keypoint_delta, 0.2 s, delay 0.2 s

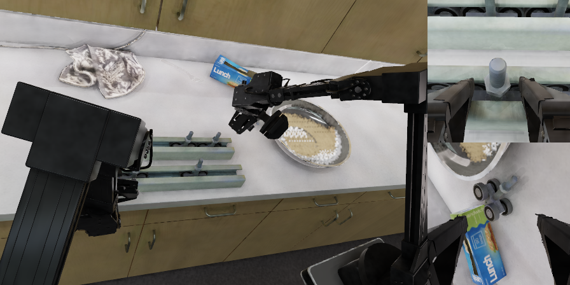R 310 567 641, 53 66 53, -45 75 -49, 64. L -79 660 412, -20 53 82, 97 0 24, 40. Camera 710, 23 73 64, 96 -30 0

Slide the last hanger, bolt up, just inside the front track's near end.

R529547580529531442460508518 L500512493496509492505509494
